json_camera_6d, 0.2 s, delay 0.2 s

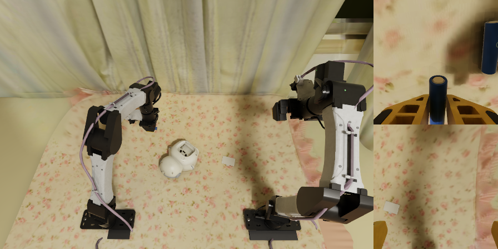R 358 -37 727, -1 12 99, 100 -2 1, 94. L -164 13 1008, 2 56 83, 13 -82 56, 13. Camera 877, -1 -57 -82
{"right": {"position": [0.358, -0.037, 0.727], "rotation": [-0.025, -0.992, 0.120, 1.000, -0.024, 0.011], "gripper": 0.094}, "left": {"position": [-0.164, 0.013, 1.008], "rotation": [-0.991, -0.099, 0.085, 0.130, -0.821, 0.556], "gripper": 0.013}}

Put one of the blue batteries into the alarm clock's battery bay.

{"right": {"position": [0.358, -0.037, 0.727], "rotation": [-0.025, -0.993, 0.119, 1.000, -0.024, 0.011], "gripper": 0.094}, "left": {"position": [-0.106, 0.004, 0.954], "rotation": [-0.956, -0.255, 0.147, 0.294, -0.827, 0.479], "gripper": 0.000}}
